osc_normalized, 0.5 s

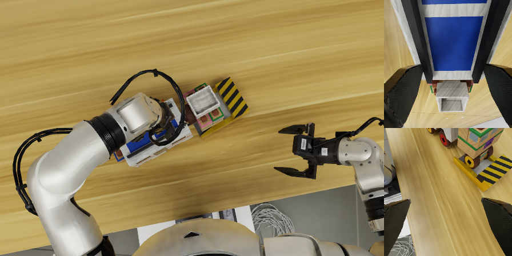R 182 -226 173, 25 67 -70, 94 -35 0, 79. L 296 15 177, 11 -22 -97, 95 32 3, 64. Camera 126 -11 894, 19 -4 -98, -18 -98 0

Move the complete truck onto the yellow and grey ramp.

[0.000, 0.000, 0.000, 0.000, 0.000, 0.000, -0.99, 0.023, -0.081, -0.003, 0.000, 0.000, 0.000, 0.43]
